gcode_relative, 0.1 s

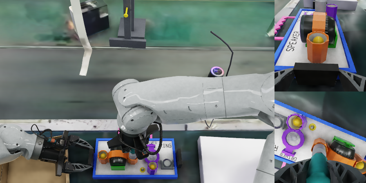R 302 14 137, 0 0 -100, -36 93 0, 24. L 304 165 40, 0 -87 -50, -100 0 0, 56. Camera 0 11 855, 58 -1 -81, 0 -100 1

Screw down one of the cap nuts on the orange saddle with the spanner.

T1 G91 G1 X-0.6 Y0.2 Z-0.9 A0.0 B0.0 C-7.1 S20.3
T2 G91 G1 X0.0 Y0.0 Z0.0 A0.0 B0.0 C0.0 S14.4
